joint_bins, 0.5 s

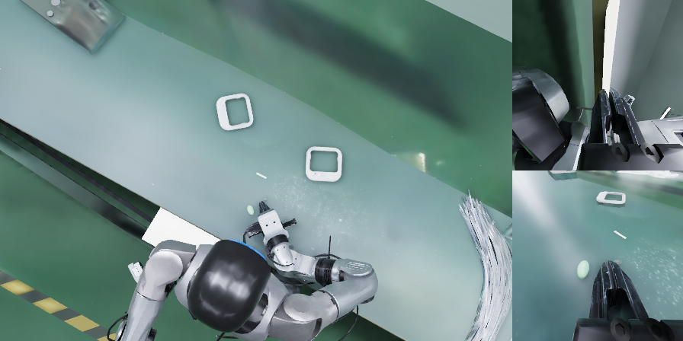R joints -55 -38 114 -19 50 -17 -49, 195 33 8, 58 69 -44, 78 -63 4, 0. L joints 68 6 1 10 -83 12 -78, -17 164 5, 99 0 -13, 13 1 99, 1. Camera 93 -3 1277, 14 7 -99, 47 -88 0

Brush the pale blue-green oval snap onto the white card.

129 130 128 132 128 126 130 0 128 128 128 125 128 128 130 0
